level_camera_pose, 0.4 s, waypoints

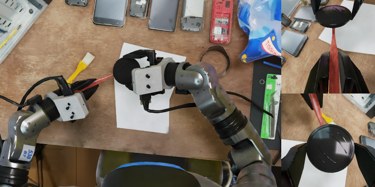R -58 798 70, -85 52 11, -6 -29 96, 61. L -137 800 42, 70 52 48, 31 39 -87, 11. Camera 878, -4 100 3, 100 4 0
R486699268415552511494471596061 L466700260570552548531539413011

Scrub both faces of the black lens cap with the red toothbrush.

R486699268415552511494471596020 L463699259569554548531539413000
